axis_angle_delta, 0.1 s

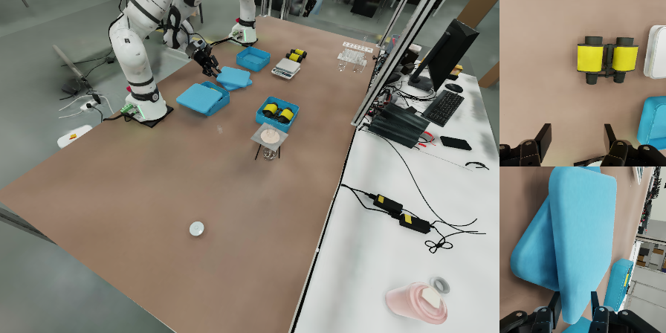R 119 -75 50, 90 -5 -44, 44 21 87, 38. L 403 627 242, -22 -23 -95, -1 -97 24, 62. Camera 828 -1101 776, -23 55 -80, 88 46 7

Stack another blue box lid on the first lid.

right position: -1.0 -0.4 0.1; rotation: 0.62 0.77 0.14 0.6; gripper: 3.9
left position: 0.0 0.0 0.0; gripper: 6.2
